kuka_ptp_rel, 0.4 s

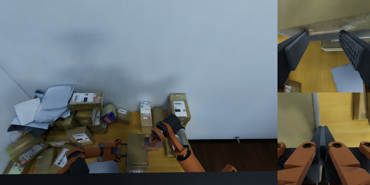R joints 118 -98 -125 -93 5 112 41, 312 -65 226, 18 2 -98, -5 -100 -3, 0. L joints -76 -82 145 -122 4 71 42, 316 71 204, 30 -51 -80, -94 -1 -34, 48. Torso joints 164. Base. Camera 59 1 985, 66 -1 -75, -1 -100 0

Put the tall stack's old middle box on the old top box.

R: PTP_REL {A1 -0.49, A2 0.30, A3 -3.19, A4 -0.40, A5 0.97, A6 -0.50, A7 3.38}
L: PTP_REL {A1 2.73, A2 1.48, A3 0.00, A4 -1.24, A5 1.28, A6 -1.53, A7 0.30}
L: GRIP(48.2)
